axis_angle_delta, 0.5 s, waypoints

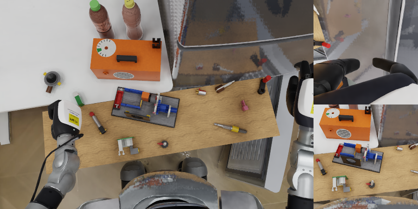R 317 -361 282, 80 -5 -60, 60 2 80, 23, tips -19 103 187, -19 140 195, -18 100 111, -38 101 107, -57 106 101. L 264 365 56, 17 61 -78, 96 -29 -1, 39, tips 10 95 192, 12 150 197, 12 102 112, 31 108 109, 49 113 101. Camera 117 22 891, 21 -1 -98, -5 -100 0

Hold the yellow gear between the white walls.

right position: 0.0 0.0 0.0; rotation: 0.77 0.63 -0.06 0.1; gripper: 3.1; thumb: 0.0 0.0 0.0; index: 0.0 0.0 0.0; middle: 0.0 0.0 0.0; ring: 0.0 0.0 0.0; little: 0.0 0.0 0.0
left position: -0.3 1.0 -1.7; rotation: 0.66 0.26 0.71 1.7; gripper: 4.7; thumb: 0.0 0.0 0.0; index: 0.0 -0.1 0.0
